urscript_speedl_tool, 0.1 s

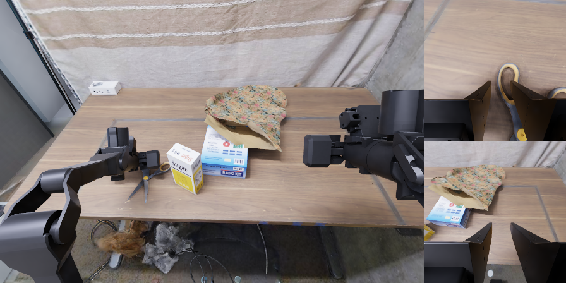R 265 361 317, 1 64 77, 100 1 -2, 26. L -290 610 475, -8 77 63, 99 0 13, 28. Camera 644, -2 73 68, 100 3 0

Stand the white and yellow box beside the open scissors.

speedl(in_tool([0.000, 0.000, 0.000, 0.00, 0.00, 0.00]), a=5) # right
rq_move(176) # right
speedl(in_tool([0.125, 0.082, -0.168, -0.01, -0.16, -0.29]), a=5) # left
rq_move(99) # left
